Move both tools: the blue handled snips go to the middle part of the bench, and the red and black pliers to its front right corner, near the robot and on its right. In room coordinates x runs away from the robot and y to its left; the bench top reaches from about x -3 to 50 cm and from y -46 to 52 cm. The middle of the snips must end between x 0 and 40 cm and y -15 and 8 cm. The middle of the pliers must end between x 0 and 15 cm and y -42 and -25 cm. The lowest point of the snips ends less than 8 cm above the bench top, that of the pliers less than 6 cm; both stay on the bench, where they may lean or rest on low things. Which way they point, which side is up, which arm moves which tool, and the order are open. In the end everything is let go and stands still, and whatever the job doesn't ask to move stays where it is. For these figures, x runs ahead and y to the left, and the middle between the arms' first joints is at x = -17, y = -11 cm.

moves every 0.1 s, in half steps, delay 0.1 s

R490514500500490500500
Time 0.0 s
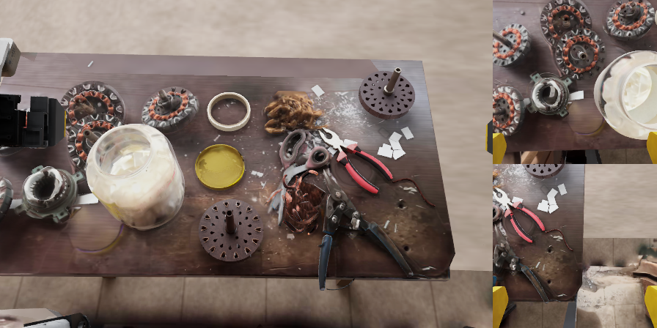C562 R598629326498589545600503497094 L421626332500588548600501497094

R482526498498480498500
R468542497500466498493
R456544497502454498493
R448546495504448499492
R446546496504444499495
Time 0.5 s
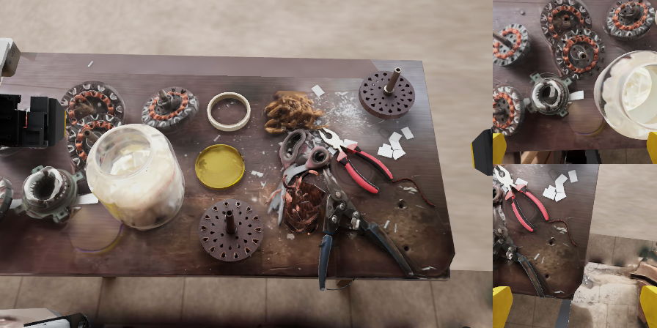C562 R594639325492591540599503515086 L421626332500588548600501497094

R444548496504444499493
R444548496504444499495
R446548494504444499494
R446548494504444499500
R446548494504442499493
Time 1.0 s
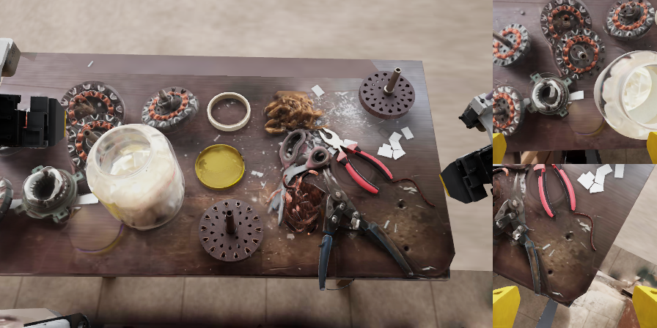C562 R585651325481592534590502544076 L421626332500588548600501497094

R446548496504442501495
R446550496504444501494
R446556496502444500500
R446560494500444502493
R448560495500444502495
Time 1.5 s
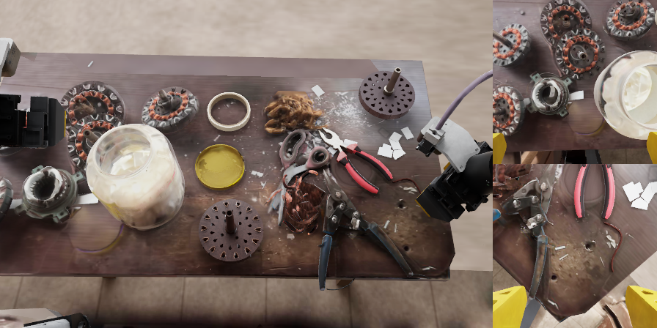C562 R576662324472593526569501572066 L421626332500588548600501497094

R448560495500444502493
R446558494500444502495
R448558495500448502494
R454556496502456502500
R460548497502464502500
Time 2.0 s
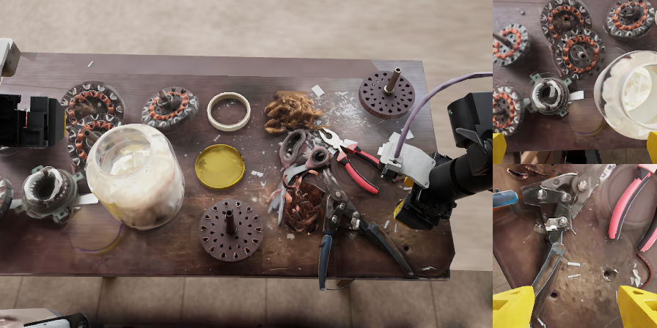C562 R567675324467593514541501591056 L421626332500588548600501497094

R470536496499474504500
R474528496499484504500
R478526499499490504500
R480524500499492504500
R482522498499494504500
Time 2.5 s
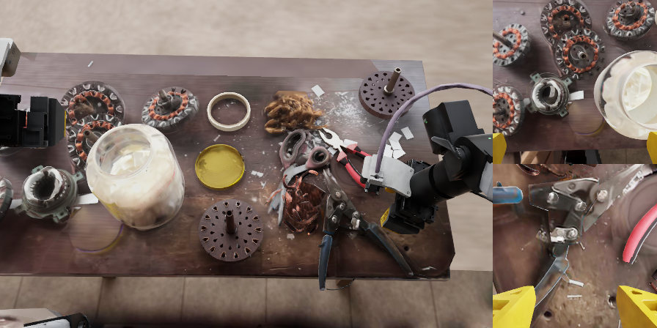C562 R563682324466594509529501596055 L421626332500588548600501497094

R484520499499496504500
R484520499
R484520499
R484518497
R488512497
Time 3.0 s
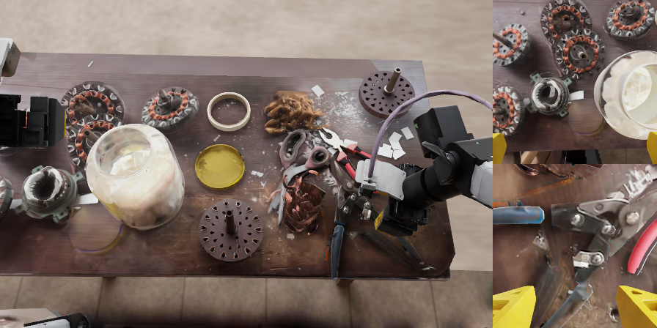C562 R561686324466594509527500596055 L421626332500588548600501497094

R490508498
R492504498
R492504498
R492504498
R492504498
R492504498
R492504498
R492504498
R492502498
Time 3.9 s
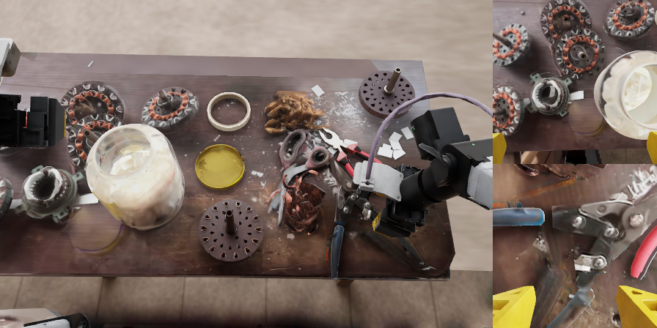C562 R561687324465593509527501596055 L421626332500588548600501497094

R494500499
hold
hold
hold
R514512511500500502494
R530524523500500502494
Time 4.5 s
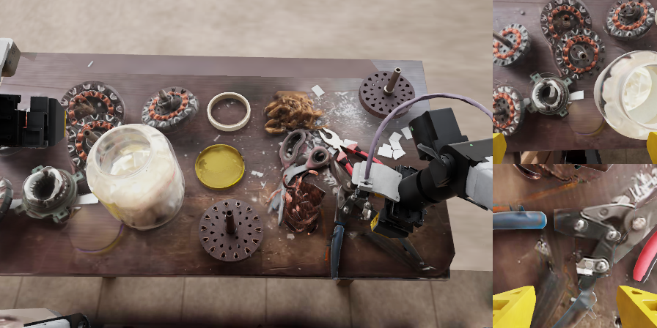C562 R560687324464593508527502596054 L421626332500588548600501497094

R529522518
R517526514
R501526513
R499534506
R498530500
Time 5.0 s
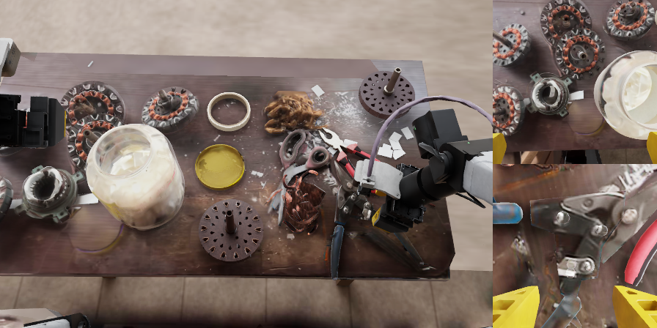C562 R562693328464593509528502596050 L421626332500588548600501497094

R498522500
R498518502
R496518501
R494516499
R494514499
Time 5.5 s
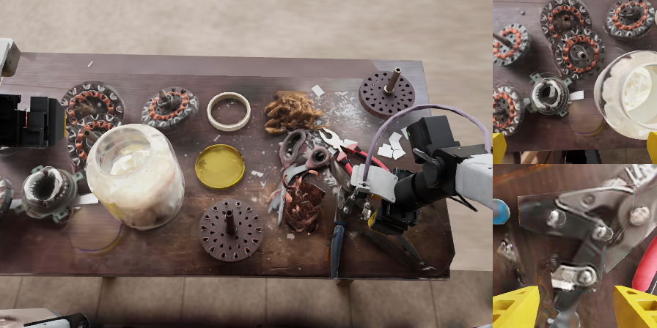C562 R561698328464593508527502596050 L421626332500588548600501497094

R496514501
R498514502
R498510500
R500506498
hold
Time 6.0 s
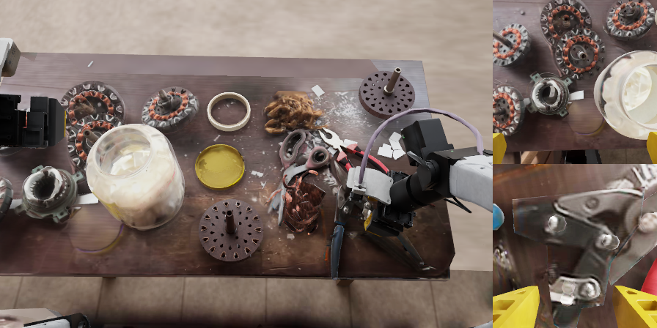C562 R560700328463593508527502596050 L421626332500588548600501497094

hold
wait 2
R502502500500500498460
R502500500500500498460
R502502498500500498465
R502502498500500498465
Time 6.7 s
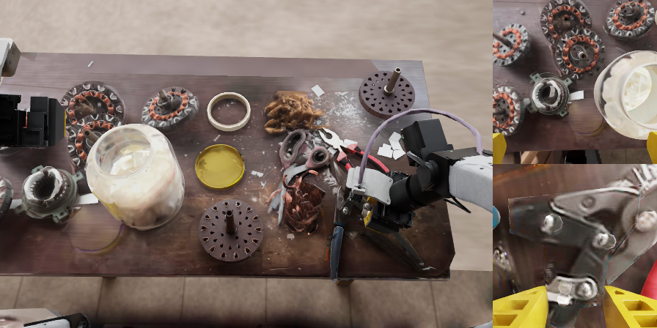C562 R560700328463593508527502596035 L421626332500588548600501497094

R502500498500500498465
R502480498
R502460498
R503428507
R498394526508500500490
R496386554518500502490
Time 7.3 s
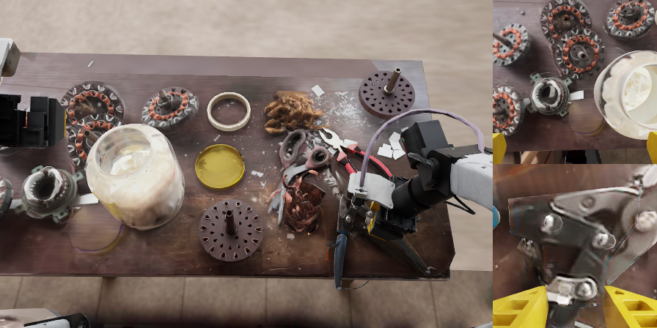C562 R561696324465594499527511596035 L421626332500588548600501497094

R495396562522500503490
R499428545516500501490
R500452527512500503490
R502464521510500502490
R500468518510500502490
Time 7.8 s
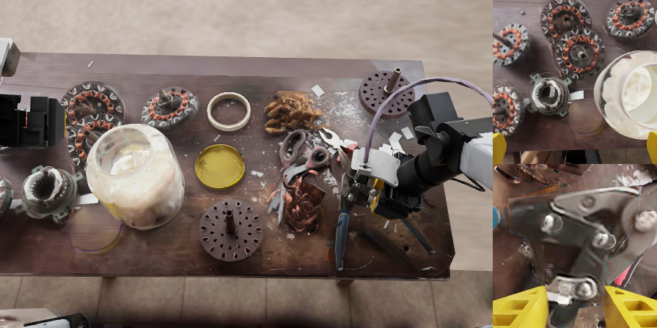C562 R560687330465593504527506596035 L421626332500588548600501497094

R498466518512500503490
R498468518512500503490
R500468518510500502490
R500468518510500502490
R500468518510500502490
R500468518510500502490
R498468518510500502490
R499472516510500502490
R500478510508500502490
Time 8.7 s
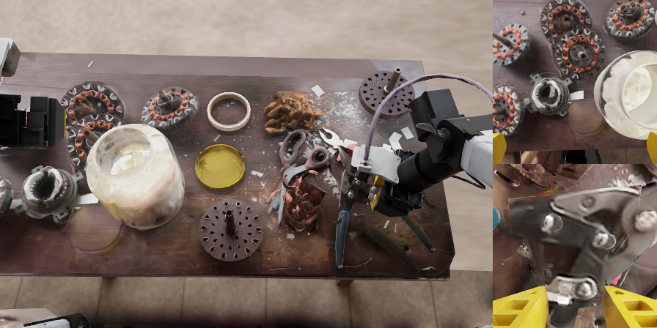C562 R560686331464593505527505596035 L421626332500588548600501497094

R501480506506500501490
R501480506506500501490
R500480508508500502490
R500480508508500502490
R501480506506500501490
R501482506506500501490
R501482506506500501490
R501482506506500501490
R501482506506500501490
R501482506506500501490
R501482506506500501490
R501484506506500501490
R499490506
R500496502
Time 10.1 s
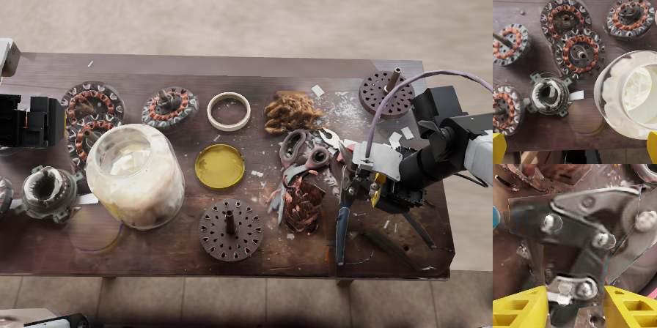C562 R560683331464593508527503596035 L421626332500588548600501497094

hold
hold
R480496524502508500490
R461492547504518501490
R464496545502518500490
R457508546498524502490
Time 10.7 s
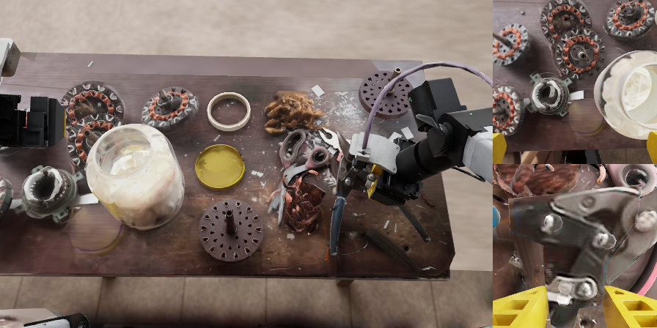C562 R557680336463592513530499595035 L421626332500588548600501497094

R455518550494530499490
R445514564496534499490
R458514550496530499490
R460512551496532499490
R455514558498532500490
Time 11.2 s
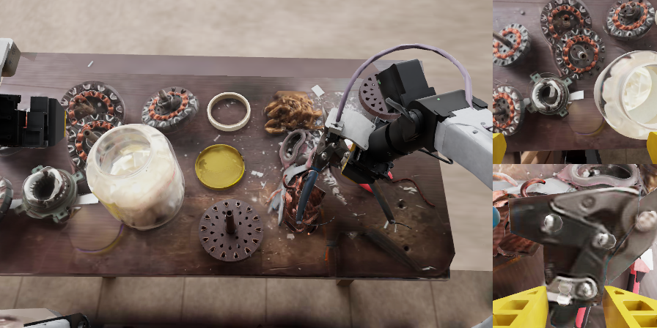C562 R548679346464591519543498590035 L421626332500588548600501497094

R444512570500534500490
R458514552498530498490
R460516553498532498490
R454514560500534498490
R444514570500536498490
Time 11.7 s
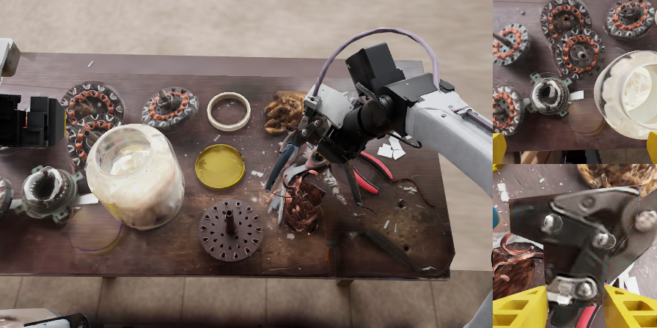C562 R538678356467591526557497582035 L421626332500588548600501497094

R458516554500528498490
R455518550498526498490
R448520550499526496490
R435522555501526496490
R449526538499522496490
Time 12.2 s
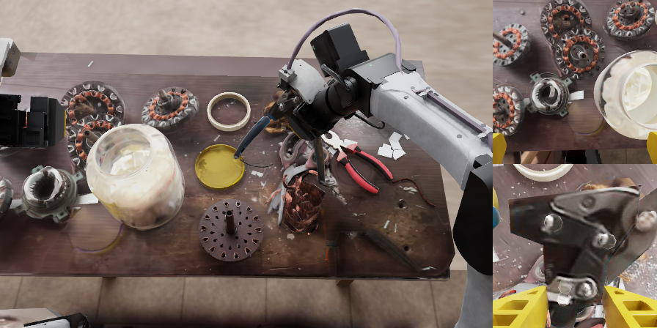C562 R527676367470590533569497573035 L421626332500588548600501497094

R449528530497518495490
R442528530497516495490
R425528535501514496490
R440530524499512496490
R439538517499510494490
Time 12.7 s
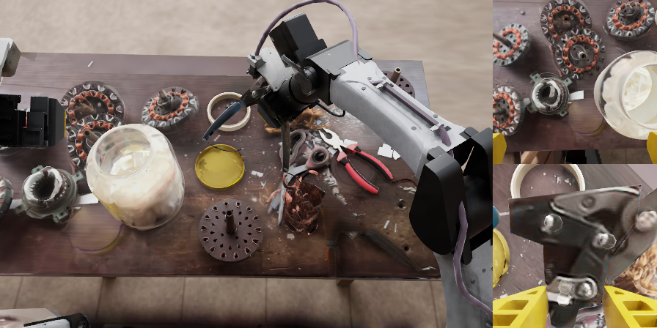C562 R513677373471589534573497568035 L421626332500588548600501497094

R436542521499508494490
R431544526501508494490
R448564513499506494490
R468576505499506494490
R485576505499508494490
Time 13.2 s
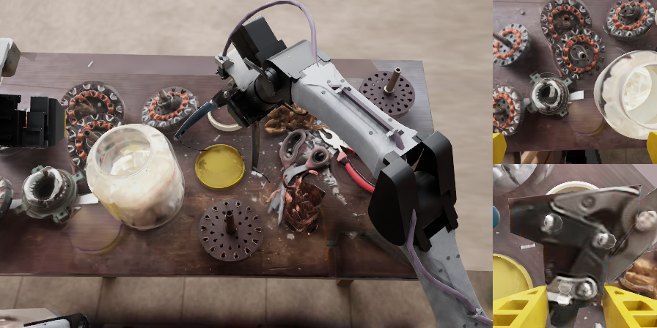C562 R500681376471590534574498568035 L421626332500588548600501497094

R497568503500508492490
R503578497496506489490
R504582493494504489490
R502578492494504490490
R504576493496504491490
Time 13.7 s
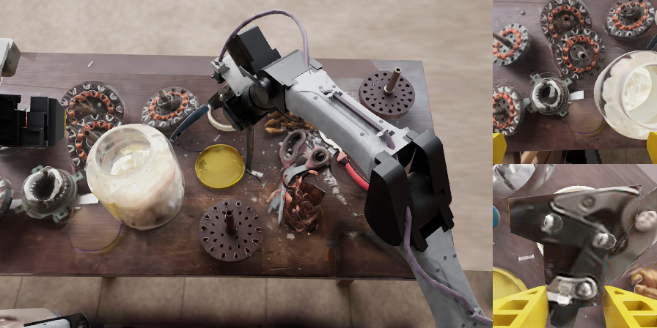C562 R498685377471589536575497566035 L421626332500588548600501497094

R504570493496504491490
R504568491494504490490
R504562493496504491490
R504566493496504491490
R504568491496504491490
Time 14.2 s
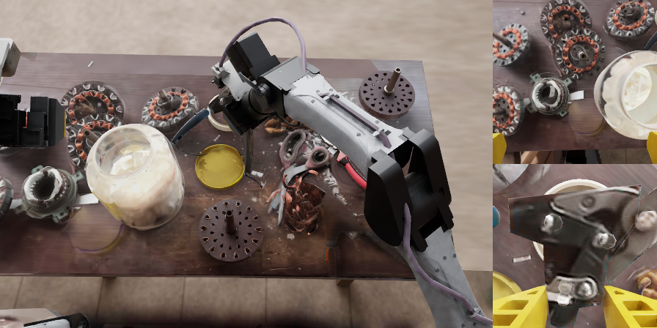C562 R498689377471589536575498566035 L421626332500588548600501497094

R504562491496504491490
R504556493496504491490
R504550493496502491490
R503550495496502491490
R503550495496502491490
R503550495496502491490
R503548495498502491490
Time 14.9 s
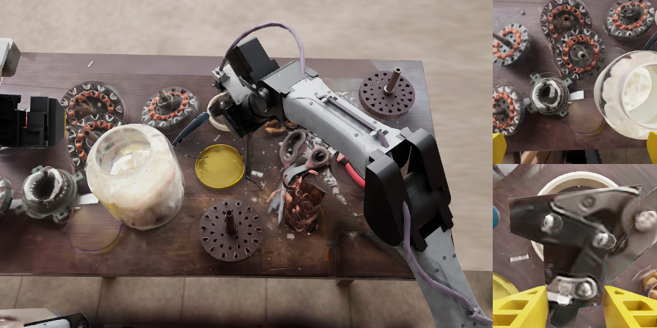C562 R498691376471589536575498566035 L421626332500588548600501497094

R503546495498502491490
R503542495498502491490
R503536495498502491490
R505534495497502493490
R505534497497502493490
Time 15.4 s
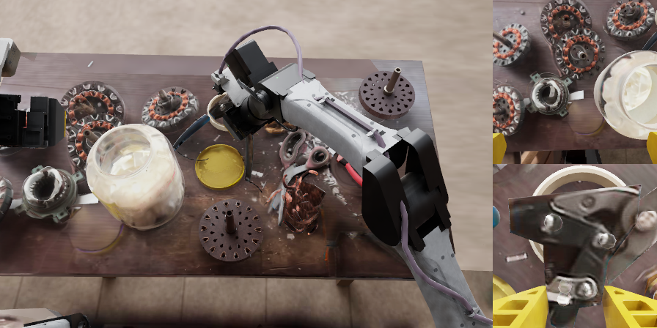C562 R498693376472589535575497566035 L421626332500588548600501497094

R505532497497502493490
R505532497499502494490
R505530497499502494490
R505530497499502494490
R505530497497502493490
R505530497497502493490
R505528497499502494490
R503528497499502494490
R503528497499502494490
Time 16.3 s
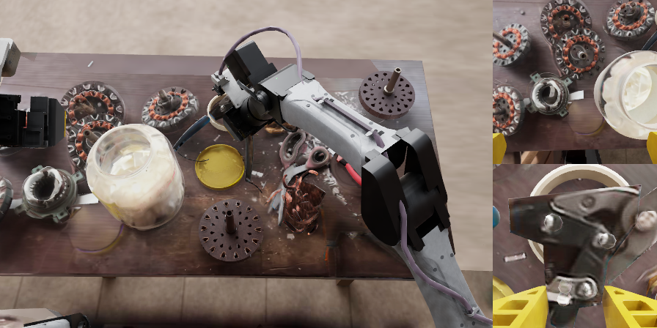C562 R498693376473590535575497566035 L421626332500588548600501497094

R503528497499502494490
R505528497499502494490
R503528497499502494490
R503528497499502494490
R503534497499502494490
R503542497499502496490
R503544495497502495490
R506546491495502493490
R506540493497502493515
R506540493497502493515
R506540493497502493513
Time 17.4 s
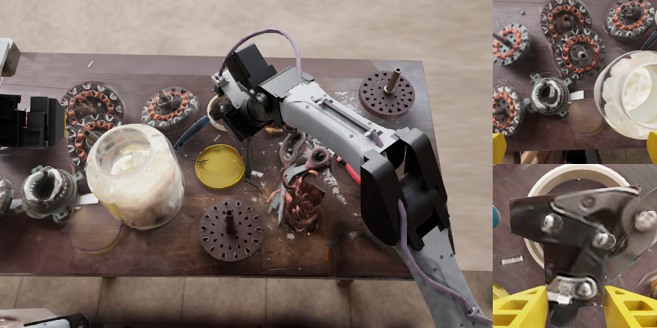C562 R498694377472589536575497566042 L421626332500588548600501497094

R508540490495502493500
R508540490495502493500
R508540490495502493500
R514512481495502493500
R520484472495502493500
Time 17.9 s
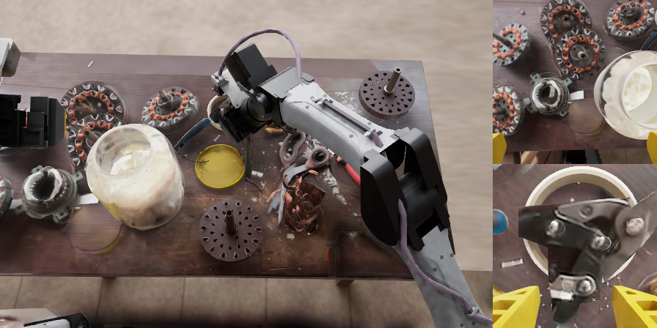C562 R498695377472589536575497566049 L421626332500588548600501497094

R542450458492504490500
R556408451493506492500
R569414458495508495496
R579446464493510494500
R594494465484512488500
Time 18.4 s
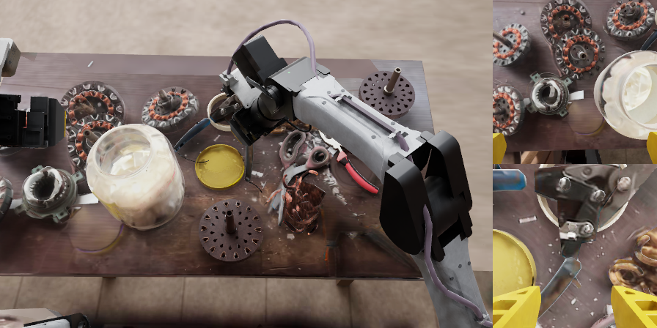C562 R505683368476592531575497566047 L421626332500588548600501497094

R579522474485512486500
R577526474485510486500
R579514466484510488500
R592504461482510488500
R573496475490508492500
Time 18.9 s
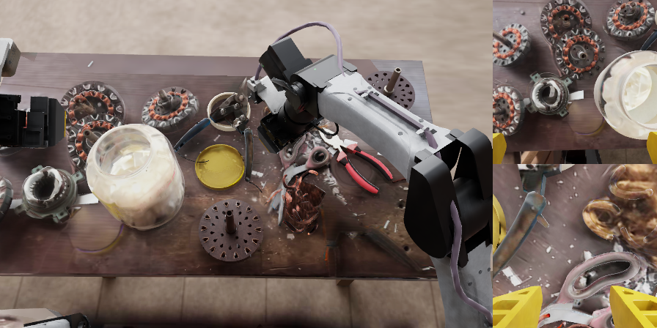C562 R519686362485596522580499561046 L421626332500588548600501497094

R571498474490508492492
R577506466486506491492
R591510456480508488500
R572506469486506491500
R570504470488506491500
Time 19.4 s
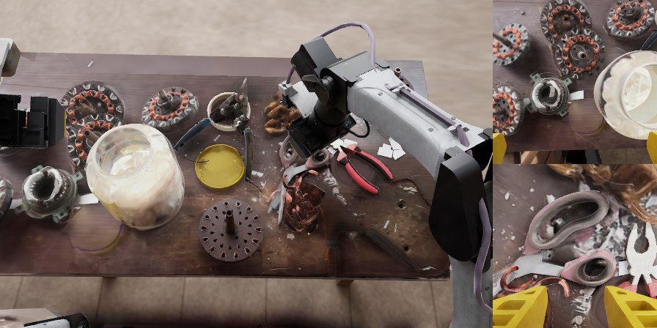C562 R536685357492599513584500554038 L421626332500588548600501497094

R569506466486504491500
R574508463484504490500
R566506469488504491500
R549506474489502494500
R540504474491500494494
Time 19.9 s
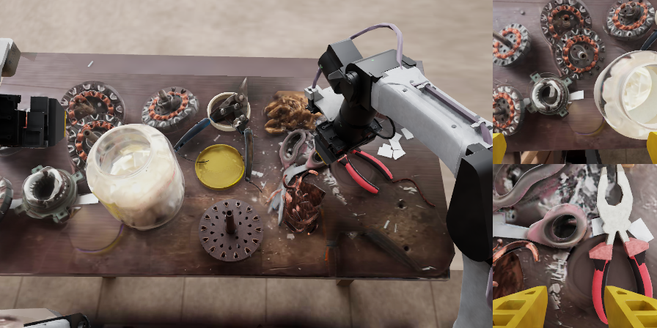C562 R545685353496600506586500551038 L421626332500588548600501497094

R538506475491500494494
R538506475491500494500
R537504479493502494500
R533504479493502494500
R533504479493500494500
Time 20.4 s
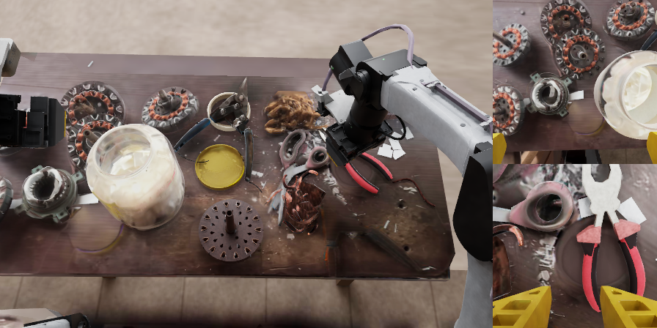C562 R550686352498600502587501550033 L421626332500588548600501497094

R533504479493500494500
R531504480493500494500
R527504481495500495500
R520504484497500495500
R518504483
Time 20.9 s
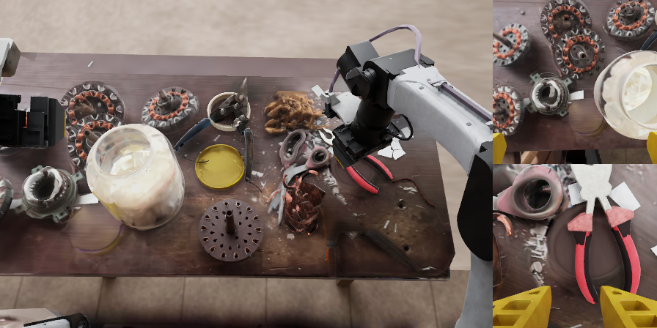C562 R553686350499600500587501549033 L421626332500588548600501497094

R517504485497500495500
R517504485497500495500
R517504487497500495500
R515504487
R515504487
R515504487
R515504487
R515504487
R515502489
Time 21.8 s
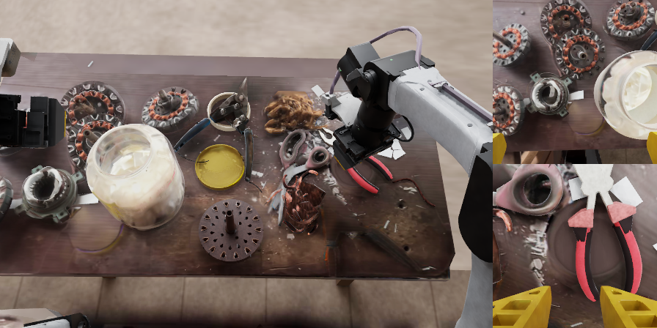C562 R553686349499600499587501549033 L421626332500588548600501497094

R511500494
R507500497
R504500499
R507502497
R504502499
R505502497
R504500499
R504500499
R504500499
R504500499
R504500499
R504500499
R504500499
R508520500
R511538498
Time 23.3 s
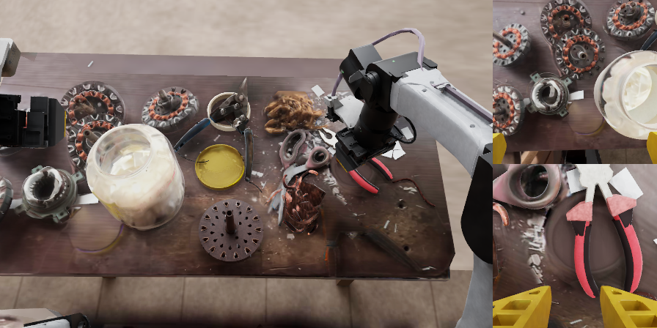C562 R554686348499600498587502549033 L421626332500588548600501497094

R511536498
R510536500
R505536503
R506540501
R506538499
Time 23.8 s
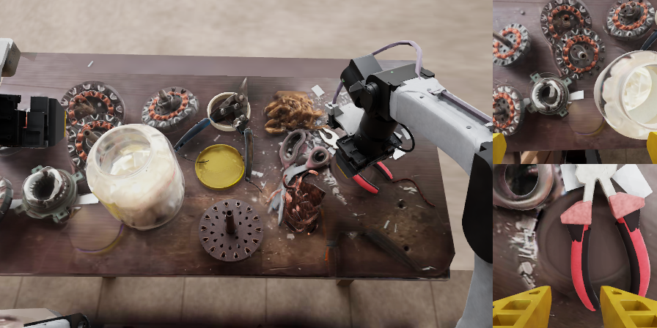C562 R555692348499600499587501548033 L421626332500588548600501497094

R506536499
R506536499
R506538499
R506540499495498497500
R506542499495498497500
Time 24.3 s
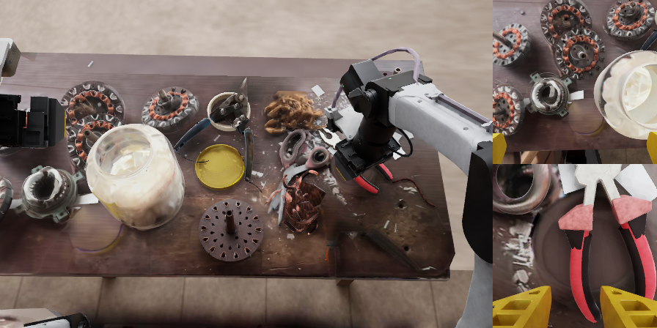C562 R555694348498600501587501549033 L421626332500588548600501497094

R507542497495498495500
R505540495493498494500
R505536495493500494500
R505534497493500496500
R505534497493500496500
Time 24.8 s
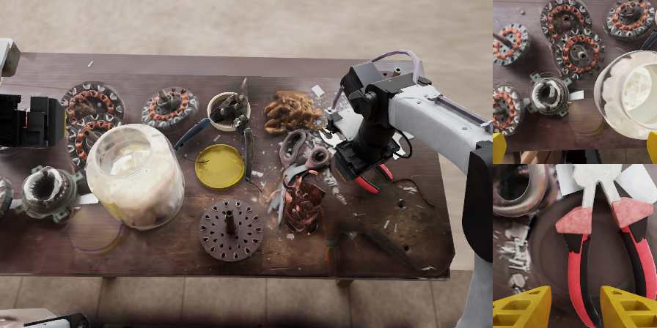C562 R555696348498600501587501549033 L421626332500588548600501497094

R505534497493500496500
R505532497493500496500
R505532497495500497500
R505532497495500497500
R505530497495500497500
R505530497495500497500
R505530497495500497500
R505530497495500497500
R505528497495500497500
R505528497495500497500
R505526497493500496500
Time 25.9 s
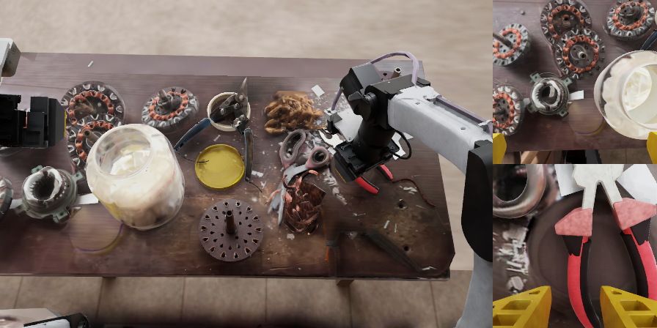C562 R555697348498600501587501549033 L421626332500588548600501497094

R503524497495500497500
R502522498495500497500
R502518498
R502518498
R502518498
R502518498
R502518498
R502518498
